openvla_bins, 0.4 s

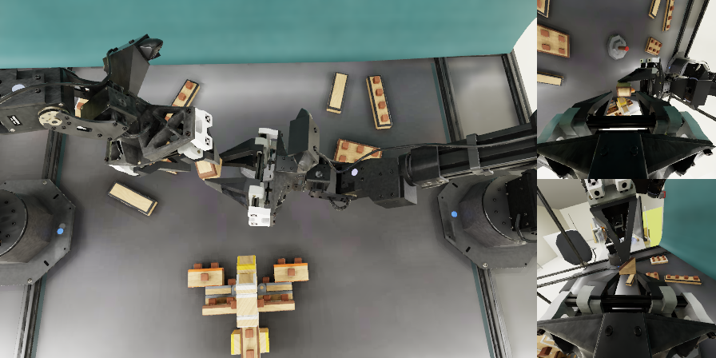R -82 -13 546, -100 -8 4, 9 -86 50, 30. L -105 -29 513, 49 23 84, 87 -18 -45, 50. Camera 704, 1 -29 -96

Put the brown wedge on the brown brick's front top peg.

128 128 128 128 128 128 0 131 131 134 128 127 129 212
